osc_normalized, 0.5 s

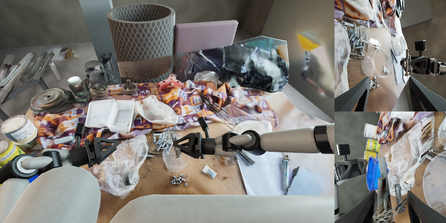R 404 21 165, 20 93 -30, 20 -34 -92, 41. L 384 247 191, 53 -81 -26, -16 -40 90, 50. Base. Camera 65 60 691, 70 0 -71, 0 -100 0

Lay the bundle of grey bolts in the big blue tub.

[0.002, 0.384, 0.118, 0.351, -0.057, 0.075, 0.33, 0.109, -0.235, 0.050, -0.337, -0.072, -0.022, -0.11, 0.000, 0.000, 0.000]
